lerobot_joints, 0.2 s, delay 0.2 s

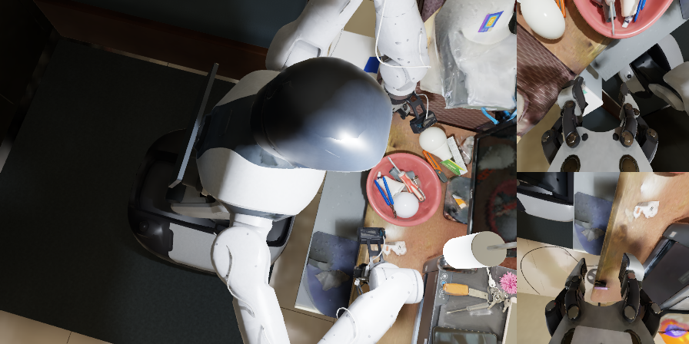R joints 17 -33 -14 -117 -7 -44 71, 334 -177 181, -4 17 -98, 97 26 0, 60. L joints 102 67 -83 -133 -33 -10 -14, 301 271 194, 16 -13 -98, -64 -77 0, 59. Camera 51 -291 1393, -7 24 -97, 97 26 0
{"right_j1.pos": 17.4, "right_j2.pos": -32.8, "right_j3.pos": -13.7, "right_j4.pos": -117.2, "right_j5.pos": -6.5, "right_j6.pos": -44.0, "right_j7.pos": 71.2, "right_grip.pos": 50, "left_j1.pos": 101.8, "left_j2.pos": 67.1, "left_j3.pos": -83.3, "left_j4.pos": -133.2, "left_j5.pos": -33.2, "left_j6.pos": -9.5, "left_j7.pos": -14.0, "left_grip.pos": 49}

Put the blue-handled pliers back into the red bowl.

{"done": true}
